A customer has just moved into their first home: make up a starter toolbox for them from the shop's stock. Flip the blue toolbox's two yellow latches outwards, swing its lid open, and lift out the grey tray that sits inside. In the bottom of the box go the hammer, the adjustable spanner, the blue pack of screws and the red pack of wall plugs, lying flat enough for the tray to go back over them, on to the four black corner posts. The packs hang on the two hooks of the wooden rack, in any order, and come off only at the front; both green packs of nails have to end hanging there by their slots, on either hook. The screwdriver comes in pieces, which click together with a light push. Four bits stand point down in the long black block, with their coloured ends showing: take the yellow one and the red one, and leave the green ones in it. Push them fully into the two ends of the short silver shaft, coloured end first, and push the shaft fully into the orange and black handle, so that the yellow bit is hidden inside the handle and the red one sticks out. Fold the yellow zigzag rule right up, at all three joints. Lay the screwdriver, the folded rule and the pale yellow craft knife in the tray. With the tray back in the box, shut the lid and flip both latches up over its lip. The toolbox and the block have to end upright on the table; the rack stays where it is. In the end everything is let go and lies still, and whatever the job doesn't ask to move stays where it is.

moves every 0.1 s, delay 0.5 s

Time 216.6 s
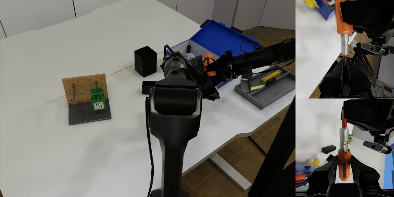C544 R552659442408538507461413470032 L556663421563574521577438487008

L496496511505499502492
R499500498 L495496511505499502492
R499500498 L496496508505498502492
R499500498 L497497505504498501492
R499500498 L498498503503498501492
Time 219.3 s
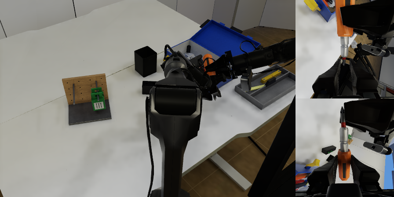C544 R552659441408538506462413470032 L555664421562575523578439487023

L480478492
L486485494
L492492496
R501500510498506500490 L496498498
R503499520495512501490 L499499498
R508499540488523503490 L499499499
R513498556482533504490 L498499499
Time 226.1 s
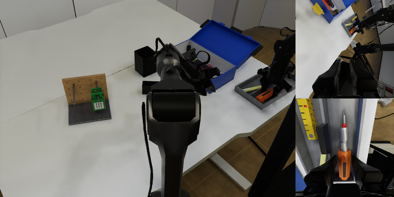C544 R624705467502600500558499419039 L549656419562575523578439487023

R500491500
R500483500
R502467504502500498500
R503454508503500495500
R507460522509500486491
R511471534515500477491
R510482536517500478492
R507487532516500482500
R505491520510500489500
R503494511505500494500
R502495506502500497500
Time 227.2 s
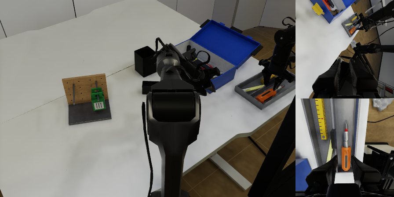C544 R625693472513599507558498419031 L549656419562575523578439487023

R502496504
R502497503
R502497503
R502497502
R501498502
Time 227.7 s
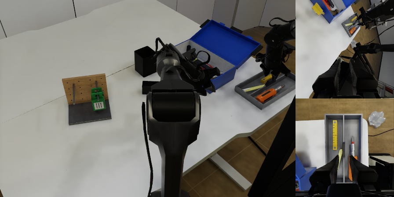C544 R626690479526594519558501419027 L549656419562575523578439487023

hold
hold
hold
hold
R503507501
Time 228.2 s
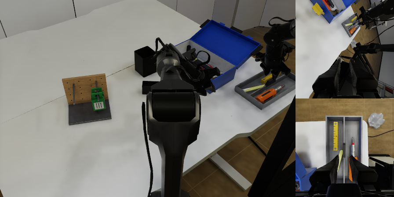C544 R627689480528594520558500419027 L549656419562575523578439487023

R505514503
R508524505
R510532506
R509529506
R507524505
R505514503
R503508500
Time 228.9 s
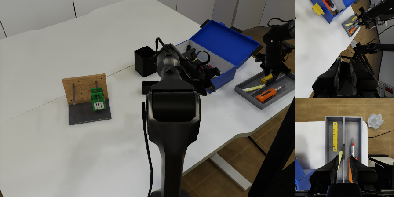C544 R628692480529594519559498419027 L549656419562575523578439487023

R502504499
R502503499
R502503498
R502503498
R501503498500501500473
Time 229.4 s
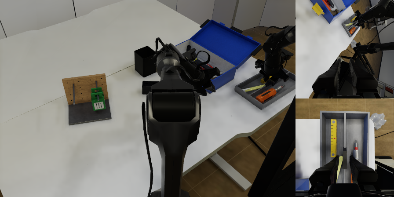C544 R630700482529594520559499419027 L549656419562575523578439487023

R501502499500501500473
R500501500500500500487
R500500500500500500491
R500493500500500500491
R500486500500500500491
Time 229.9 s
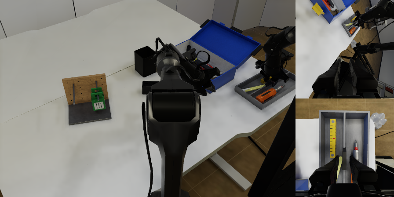C544 R630701482528594520559500419014 L549656419562575523578439487023

R501470500501500500491
R501454500503500500491
R500435502506501501491
R499423503508500502491
R494420504508497502491
R490422505507494502491
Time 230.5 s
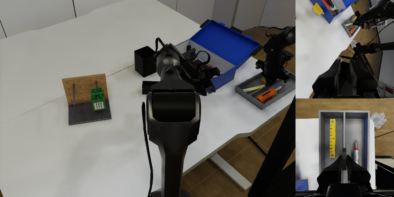C544 R631700482529594519559499419010 L549656419562575523578439487023

R472437517503482502491
R456451527500471502491
R441465534498461502491
R433475536497456501491
R428481534498454500491
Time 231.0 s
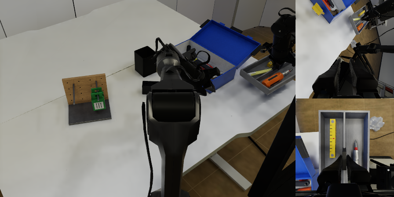C544 R631674483528592526559505419010 L549656419562575523578439487023

R426482532500453500491
R424484529502452501491
R423486527503452501491
R421488524505451502491
R419490522507451502491
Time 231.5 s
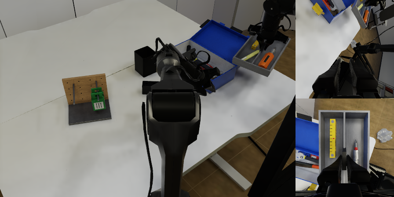C544 R609664496513594532589503455010 L549656419562575523578439487023

R418492519510451503491
R417493516512451504491
R432503512511461505491
R447511508510471505491
R467511506508484505491
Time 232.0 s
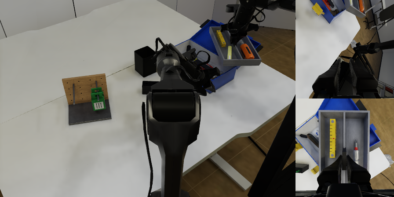C544 R580666506494595530598501517010 L549656419562575523578439487023

R480507505507492506491
R487496504506497506491
R489486504505498506491
R489480504505498506491
R489478504505498506491
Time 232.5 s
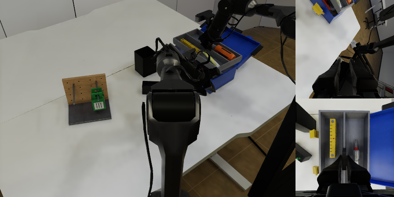C544 R558677509479593529579499562010 L549656419562575523578439487023

R489478504505498506491
R489478504505499506491
R490480504505499505491
R493482503504499504491
R495486502503499503491
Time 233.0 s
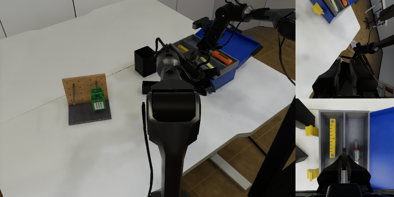C544 R558681509478593529578499563010 L549656419562575523578439487023

R498492501
R499497500
hold
hold
hold
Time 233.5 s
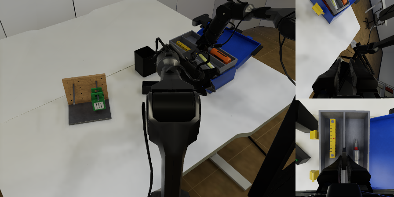C544 R555677510474591532577499564010 L549656419562575523578439487023

R500504500
R500507500
R500509500
R500512500
R501515499
R501516499
R503517497
R504517496
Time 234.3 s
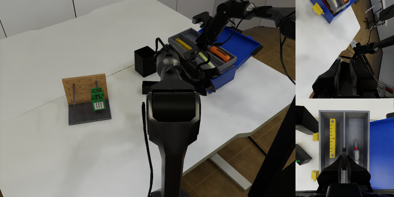C544 R555676511473590533577500564010 L549656419562575523578439487023

R505518495
R504514496
R503512496
R503512497
R503513496498500498491
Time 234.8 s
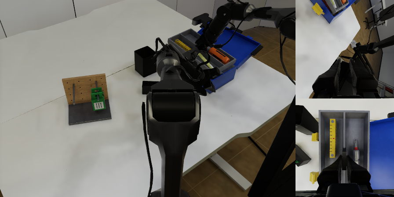C544 R555679510472590534577500564010 L549656419562575523578439487023

R503510496
R503512497497500497491
R503515497496501497491
R503517498495501496491
R503518498495500496491
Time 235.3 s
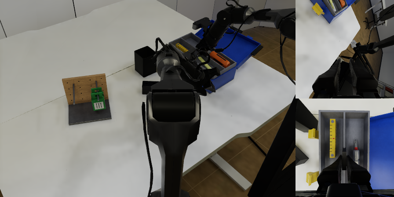C544 R556682510473590533577500564010 L549656419562575523578439487023

R502519498495500496491
R502518498496500496491
R502518498496500496491
R502517499496501497491
R502517499496501497491
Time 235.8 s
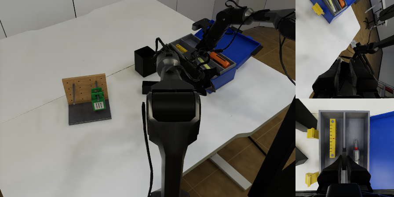C544 R555684510474591532577500564010 L549656419562575523578439487023

R502517499497501497491
R503514498497501497491
R503511498497501498491
R503509498498501498491
R503508498498501498491
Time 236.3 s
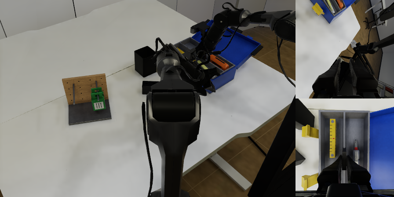C544 R555687510475592530577500564010 L549656419562575523578439487023

R503509498498501498491
R503508498498500498491
R503508498
R502508498
R502507498
R502506498
R502506498
R502505498
R502505498
R502505499
R502504498
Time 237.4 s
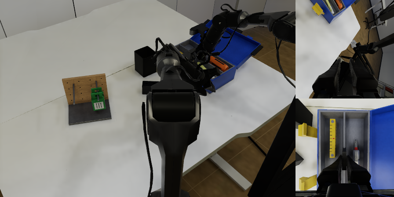C544 R555689510476593529577500564010 L549656419562575523578439487023

R501504499
R501504498
R501503499
R501502499
R501502499
R501502499
R501501499
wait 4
R501500499499500500514
R501500500500500500513
R500500500500500500510
R499498500
R498497501
R499497501
R499489502
R498481502500500500500
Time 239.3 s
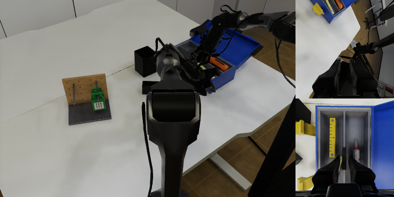C544 R556691509477593527577500564022 L549656419562575523578439487023

R501472490500501502500
R504465478501502505500
R515472458504508512509
R523481444505513517509
R534488444506521525514
R541488451507526531510
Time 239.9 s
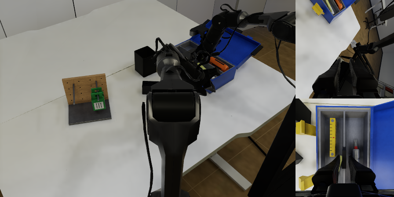C544 R556689509478594527577500564022 L549656419562575523578439487023

R552487472508534535515
R560486490508540537510
R566485514508543536512
R567485527508544534508
R565486539507542533511
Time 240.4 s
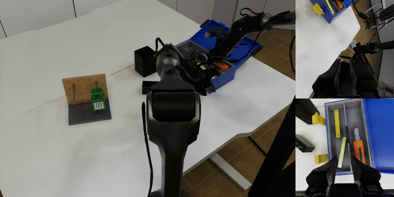C544 R569682487466587536586513549039 L549656419562575523578439487023

R564487545507540533507
R555488550506534533509
R548492552505529532506
R532496545504520525505
R520495538504512519500
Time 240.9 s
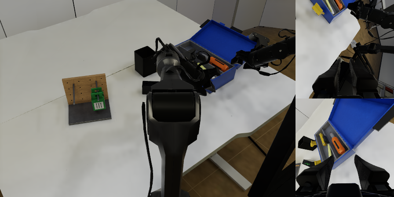C544 R597679490464566566587550498059 L549656419562575523578439487023

R509493524504506510500
R503493513503502505500
R500494507502500502500
R500495505
R500495505
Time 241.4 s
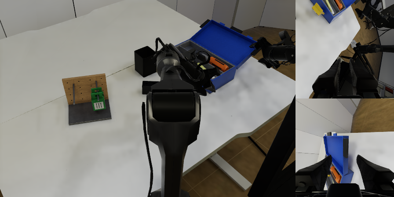C544 R617678508472551582555578470070 L549656419562575523578439487023

R500496504
R500497504
R500498502
R500498501
hold
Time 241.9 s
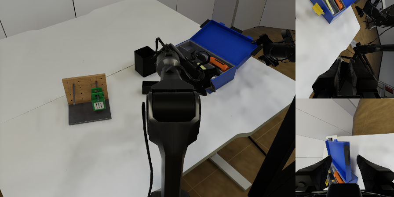C544 R617677510472549583551581470070 L549656419562575523578439487023

hold
hold
R497503507
R495506515
R491512525
